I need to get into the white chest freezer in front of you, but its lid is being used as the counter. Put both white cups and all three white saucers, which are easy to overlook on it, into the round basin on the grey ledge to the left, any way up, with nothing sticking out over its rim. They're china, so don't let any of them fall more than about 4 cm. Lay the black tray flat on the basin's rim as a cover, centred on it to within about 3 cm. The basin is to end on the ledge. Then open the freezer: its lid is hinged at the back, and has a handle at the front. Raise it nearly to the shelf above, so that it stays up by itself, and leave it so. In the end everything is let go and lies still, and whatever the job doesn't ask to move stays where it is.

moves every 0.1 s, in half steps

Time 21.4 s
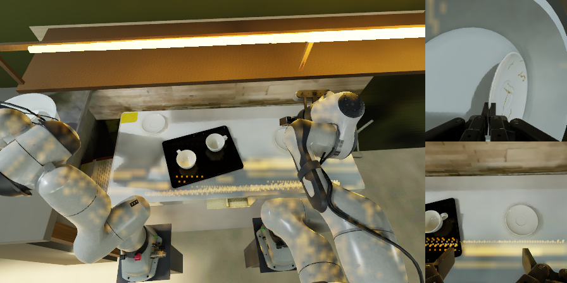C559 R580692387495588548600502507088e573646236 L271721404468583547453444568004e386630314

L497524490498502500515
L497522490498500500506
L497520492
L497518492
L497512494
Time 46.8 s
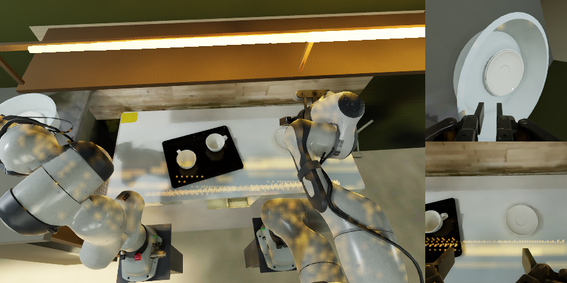C559 R580692387495588548600502507088e573646236 L296699383456573552439433542020e418618291

L496502504
L497502506
L497502506
L497502506
L496502504
L496502504
L496502504
L510512517500504500500e494500503
L551536552498512498500e491500507
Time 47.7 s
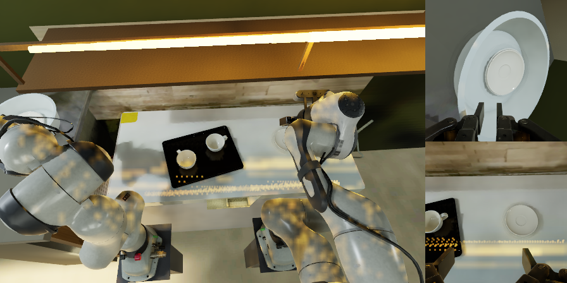C559 R580692387495588548600502507088e573646236 L297699383456573552439433543020e418618291

L614574595494526495500e491500511
L689614631489538493500e492502517
L654594599492530497500e496502514
L694610598490534499500e500502518
L738628587486542500500e504502521
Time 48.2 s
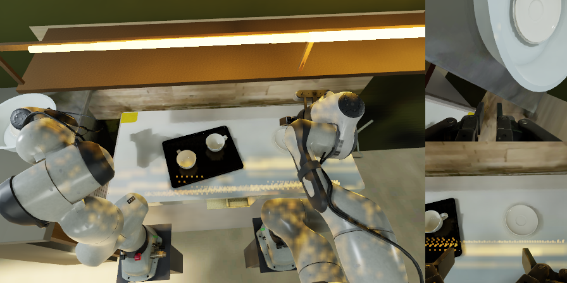C559 R580692387495588548600502507088e573646236 L329717405474579555448440561020e417618294

L687600559490532501500e504502517
L724612547488538503500e508502519
L743620521485544504500e512502521
L682590506489534505500e510502515
L691594487487536509500e514502516
